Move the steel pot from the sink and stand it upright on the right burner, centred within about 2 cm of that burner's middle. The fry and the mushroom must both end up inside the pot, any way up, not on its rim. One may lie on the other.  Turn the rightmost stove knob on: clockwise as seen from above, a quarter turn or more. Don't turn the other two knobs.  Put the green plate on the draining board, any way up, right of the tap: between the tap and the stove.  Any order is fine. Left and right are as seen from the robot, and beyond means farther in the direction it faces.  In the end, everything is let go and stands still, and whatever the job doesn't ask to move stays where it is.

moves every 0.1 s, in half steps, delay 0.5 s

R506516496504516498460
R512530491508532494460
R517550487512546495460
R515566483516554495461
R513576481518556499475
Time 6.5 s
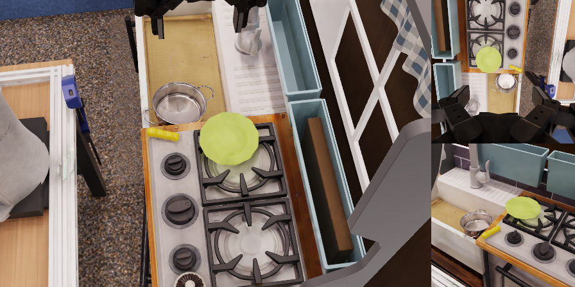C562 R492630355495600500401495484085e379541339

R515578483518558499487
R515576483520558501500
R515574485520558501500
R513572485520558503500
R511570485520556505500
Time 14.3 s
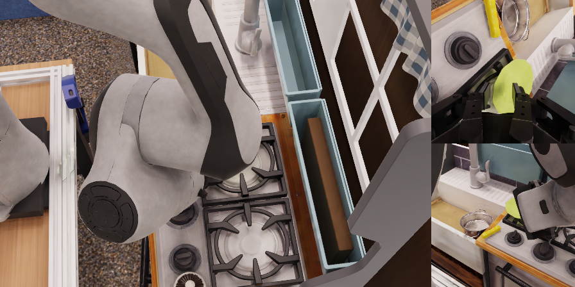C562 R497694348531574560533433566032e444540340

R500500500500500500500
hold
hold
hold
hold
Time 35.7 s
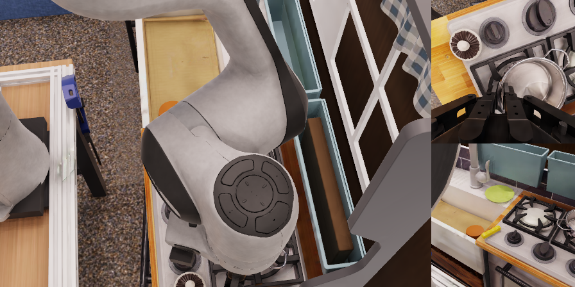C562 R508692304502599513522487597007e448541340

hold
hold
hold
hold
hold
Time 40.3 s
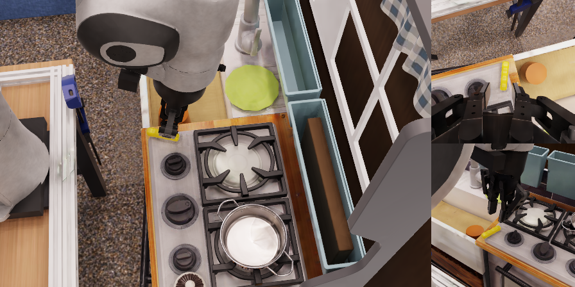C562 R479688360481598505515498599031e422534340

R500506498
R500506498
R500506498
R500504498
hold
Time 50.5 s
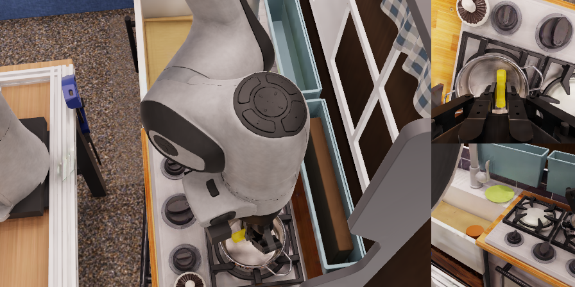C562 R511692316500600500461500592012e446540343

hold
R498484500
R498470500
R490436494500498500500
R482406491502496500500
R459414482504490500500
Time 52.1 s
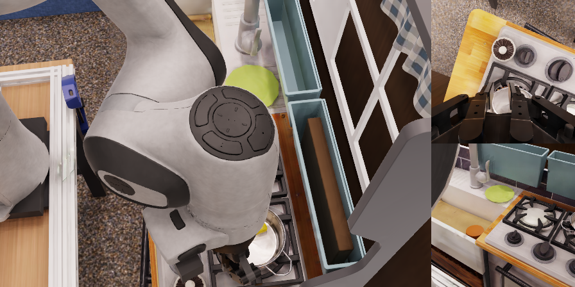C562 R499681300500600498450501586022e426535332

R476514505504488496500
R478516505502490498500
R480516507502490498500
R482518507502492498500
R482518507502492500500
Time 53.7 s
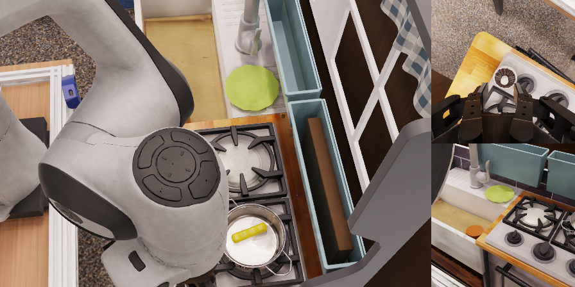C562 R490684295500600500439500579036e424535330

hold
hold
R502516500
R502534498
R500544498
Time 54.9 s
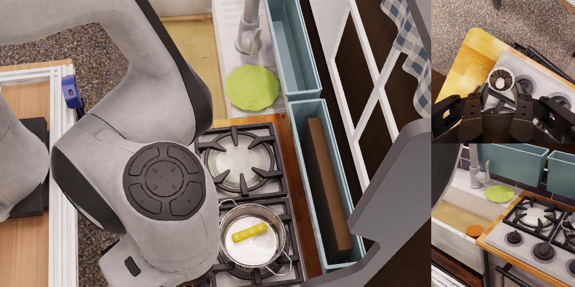C562 R489692296501600501439500579036e435537334

R510496497
R510496497
R508498498
R506498502
R502500504502500500464
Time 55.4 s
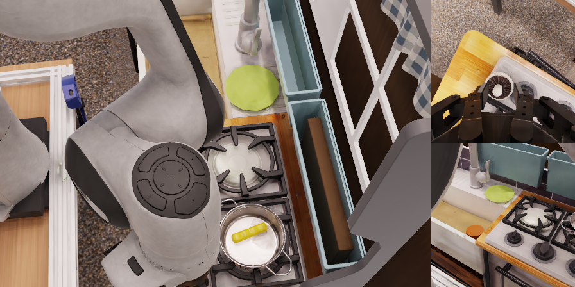C562 R488694296500600499439501579036e440538337

R500500504502500500464
R498500504502500500464
R498498502502500500478
R498496502502500500487
R500494502502500500487
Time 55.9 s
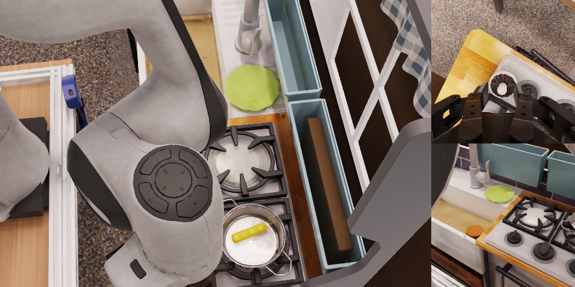C562 R490693295501600499439501579029e440538336

R500478502502500498487
R500462502504500498490
R502428504517502489490
R505396514529506479490
R509408522527506477490
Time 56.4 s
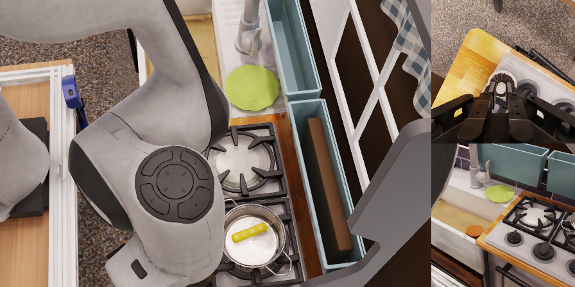C562 R490693295500600500438500579013e437538335

R509430524521506479490
R505460524513504487490
R497486526506502494490
R493502524
R491506520
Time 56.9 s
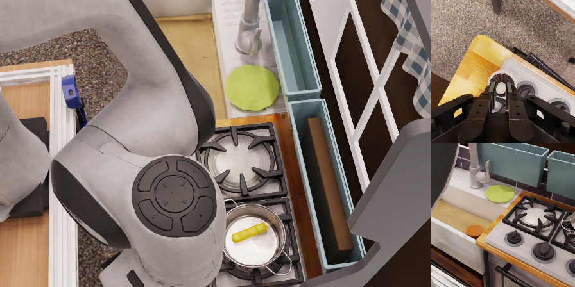C562 R489685293501600507437496578013e428536331

R493504518
R501500512
R506496506
R508494502
R506494500
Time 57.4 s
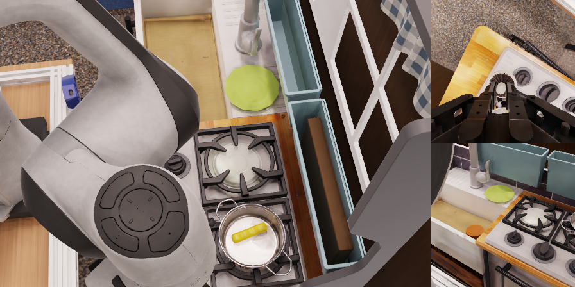C562 R489680295506599512438494578013e415535327

R502496500
hold
hold
R498502498
R498502496
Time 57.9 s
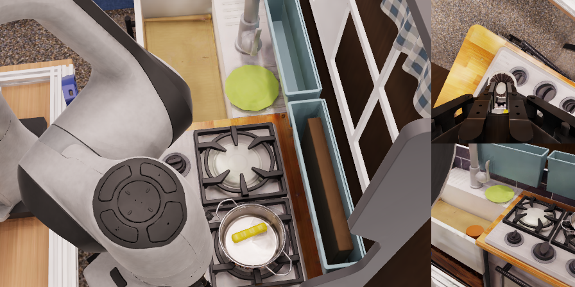C562 R490680296507599512439495579013e414535327

R498502496
R498502496
R498502496
R498502496
R498502496
R525472511494496504490
R551442527490492505490
R576442542488490505490
R590452551490490505490
R586470546492490508490
R582488546489490511490
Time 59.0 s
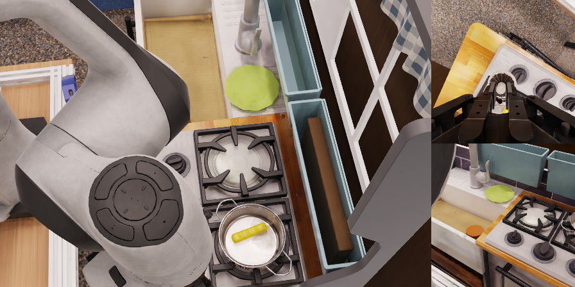C562 R490679296507599512438495579013e413535327

R584502544489492513490
R572512536489494513490
R559534525491496514490
R543550514493498514490
R530546506495498512490
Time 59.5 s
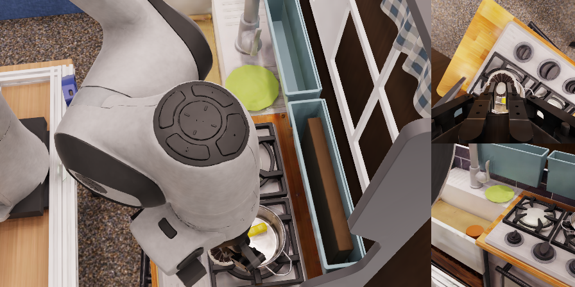C562 R504671305507600505434501575013e415535329

R522548499496498508490
R516546497498496504490
R514544497
R512538499
R512534501500494504490
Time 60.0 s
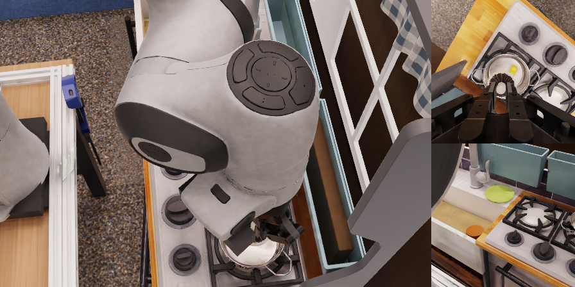C562 R512674311502600501432501574013e426535334

R512532503
R512530503
R514530501
R514526501
R514524501
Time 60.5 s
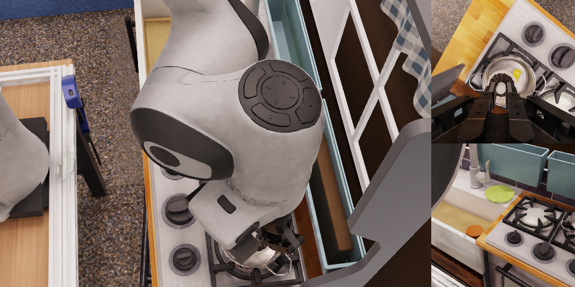C562 R512680310501600500432501574013e434537337

R514524499
R514518499
R514516499
R514512499
R514512499
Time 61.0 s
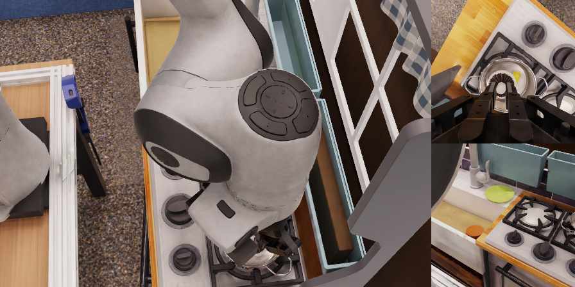C562 R512684310501600500432500573013e437537339

R514510499
R514510499
R512510497
R508510496
R504506498
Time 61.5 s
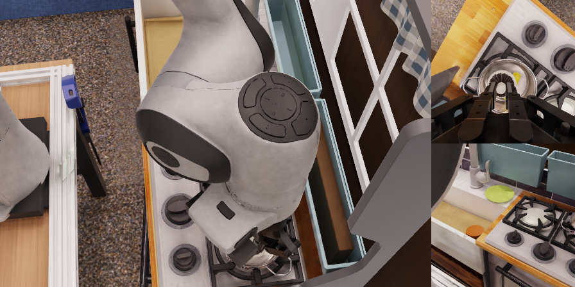C562 R512685310501600500432500573013e440538340

hold
hold
R498496502
R498494502
R498494502
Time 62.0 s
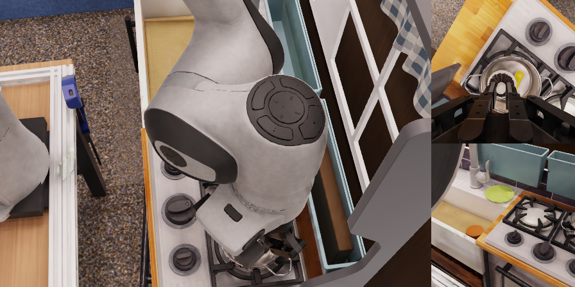C562 R514686310500600500431500572013e442539341

R498494504
R498494504
R498494504
R498494504
R498494504502500498517
R498494504502500498517
R498496504502500500517
R496498504500502500510
R494482502504484502500
R494464502506468502500
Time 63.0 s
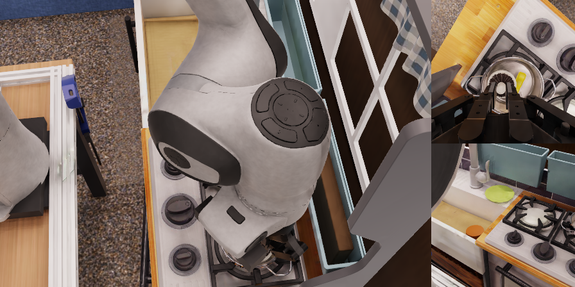C562 R514687309500600500431500572013e443539341

R486456497508454502500
R480454493508450500500
R465466488510448501500
R451482487508446500500
R436498489508444500500
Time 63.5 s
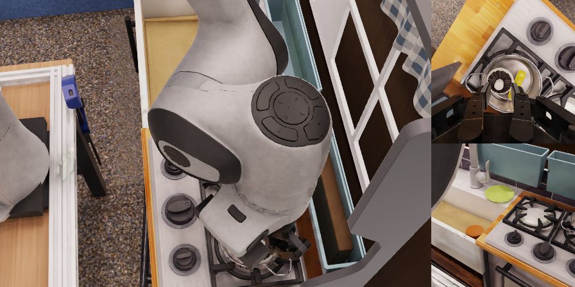C562 R514685311499600502426498568030e440538340

R428506492508444500500
R424510494508446500500
R426508494508446498500
R428506494510446497500
R428504494510446497500
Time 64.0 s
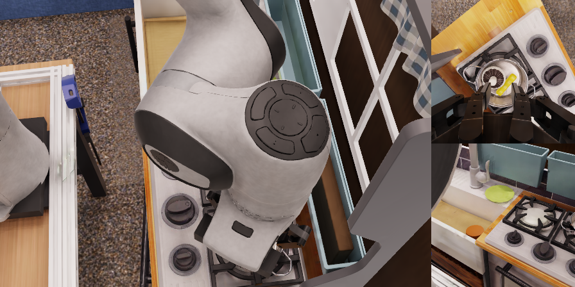C562 R507679309497599510407494536030e431536335

R430506494512446497500
R434510497512446495500
R446514497508446492500
R456520496504446492500
R470520496499446490500
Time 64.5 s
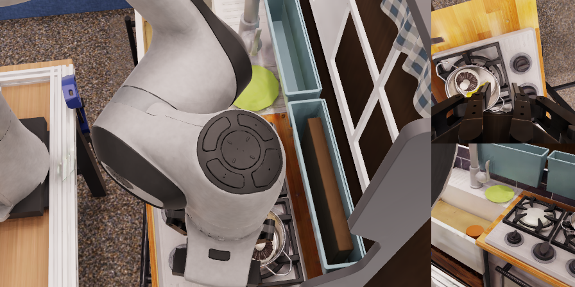C562 R495680308494599516400494501030e424535332

R482520497495446488500
R492520498491446486500
R496520498489444485500
R498522500489444485500
R500522500489444487500
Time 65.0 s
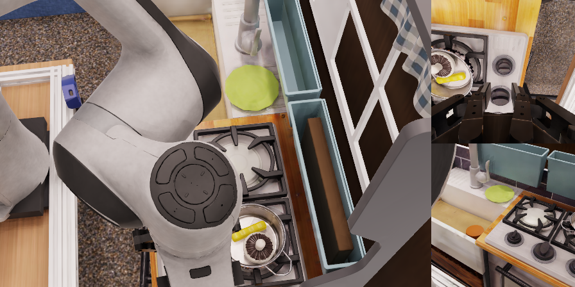C562 R487682308492598521404499470030e420535330

R502528498489444487500
R502532496487444489500
R502536494485444489500
R501542490482446493500
R501544486482446495500
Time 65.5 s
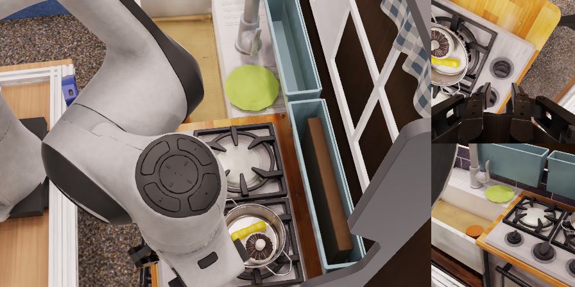C562 R485685308494599515421505439030e420535329

R501544484480448495500
R499536482482462499500
R499534480480462499500
R499532482482458499500
R501526484484466499500
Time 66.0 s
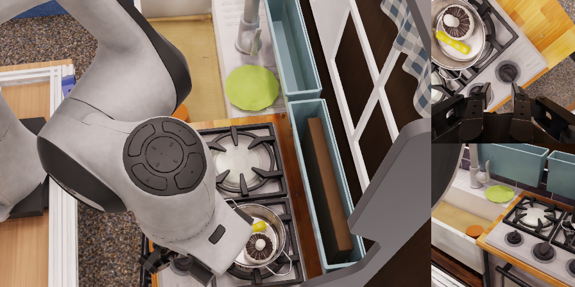C562 R486688309499599511447509416030e423535330

R499528486486478501500
R499530486486490501500
R499528484488494501500
R497524480488496503500
R495518476488498505500
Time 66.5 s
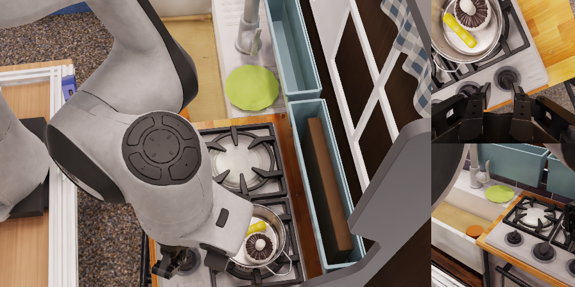C562 R487692309501600506471506404030e431536334

R499514474490500503500
R503510476490500501500
R503510476490500501500
R503510480490500503500
R503510486494500504500
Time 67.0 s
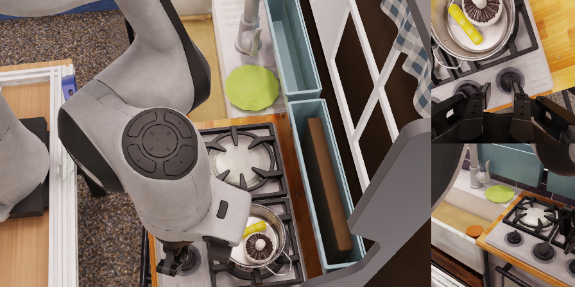C562 R486695310501600505475505403030e436537337

R502506492
R504502498
hold
R502498504
R502496506
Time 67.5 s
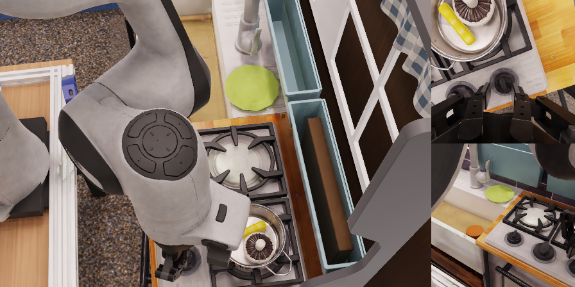C562 R486696307500600501475501403030e438538338

R500498506
R500498506
R500498506
R500498506
R500498506
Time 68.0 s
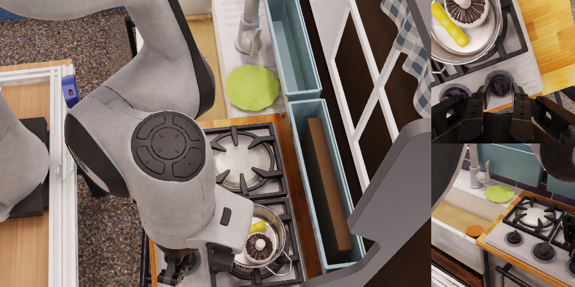C562 R487696306499600500476500403030e440538339

R500498504
R500496504500500498485
R500494502500500498485
R500494502500500498486
R498494502
R496496500500546500500
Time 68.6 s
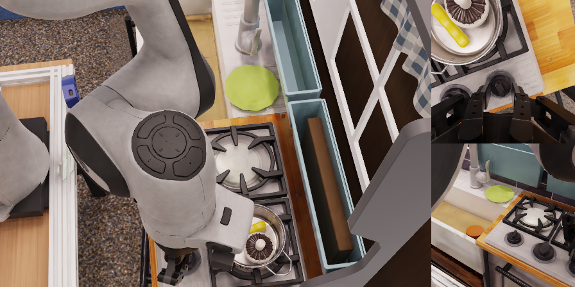C562 R487696307499600500475500403029e440538339

R496496500500592498500
R498496502500628498500
R496496502500644498500
R496496502500650500500
R496498502502654500500
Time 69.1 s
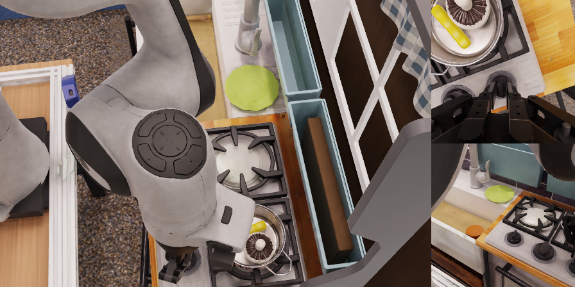C562 R487696307499600500463500407015e440538340

R498500502502656500500
R496500500502656500500
R496502498502654502500
R496504496502654504500e522508547
R494504494500606504500e524510543
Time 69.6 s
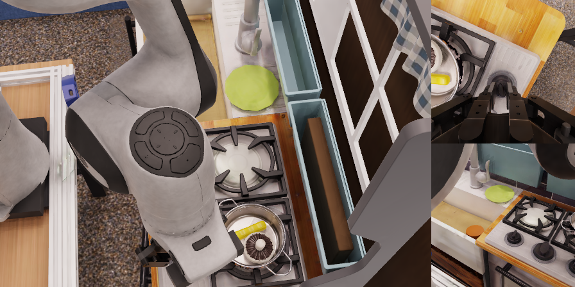C562 R487696307500600500406500467015e440538341

R495504490498558506500
R495506488498524508500
R495506488498510508500
R495506488500504506515
R495506488498502506515
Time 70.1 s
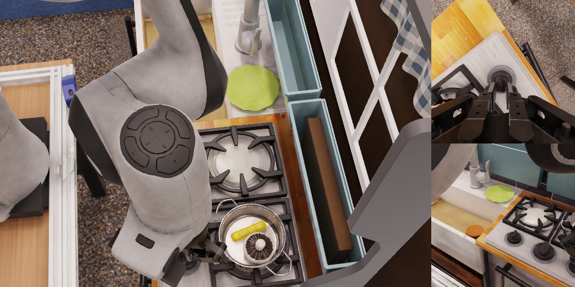C562 R487695309503600501422502563015e439538343

R493494490504500500515
R497482488510498493500
R498466496521498481500
R499456510531498474500
R500448530542500462500e299486322
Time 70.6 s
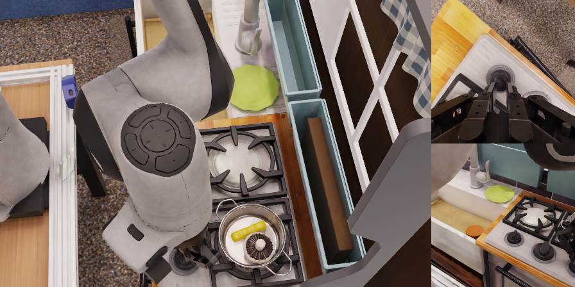C562 R487695309502600502428500569026e440538344

R506436540550502453500
R516424543551500447500
R522420541547496446500
R522436537532494456500
R520452531520494467500
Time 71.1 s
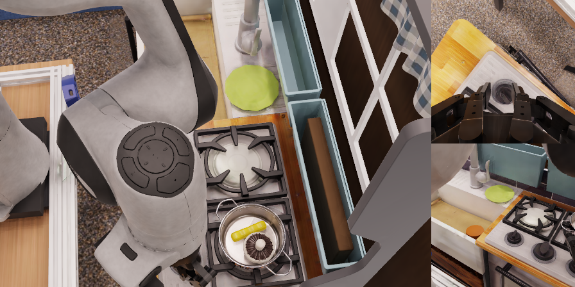C562 R483693302501600505427498569030e431537337

R517470529509492476500
R513480525503490484500
R509484518501490486500
R509486516501492488500
R511484515501494488500
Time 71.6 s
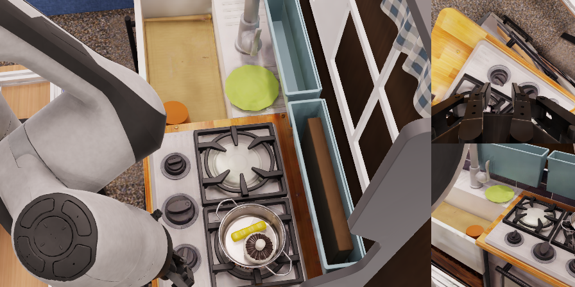C562 R483684304522593528430495571030e407537320

R511484511501496488500
R510486505501500490500
R508490502500502492500
R504496500
hold
